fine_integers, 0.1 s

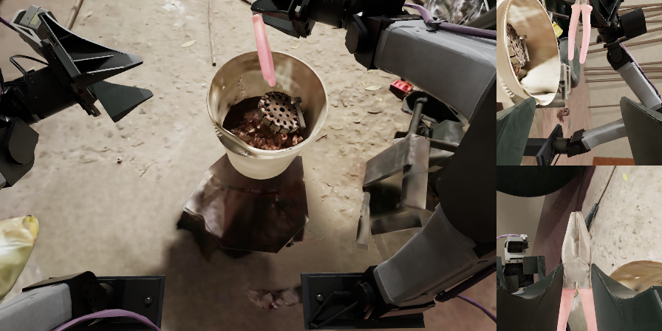R 487 -54 374, 52 84 -14, 30 -34 -89, 27. L 334 142 380, 59 -80 -8, -11 -18 98, 86. Camera 72 -21 696, 35 -2 -94, -1 -100 1
48659,-5400,37441,-17696,931,-7317,2749,33374,14242,38012,16521,3620,6304,8638

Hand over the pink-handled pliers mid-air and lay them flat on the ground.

45120,1852,37426,-15964,3472,-4638,0,33785,12037,36605,15139,4778,4690,8696
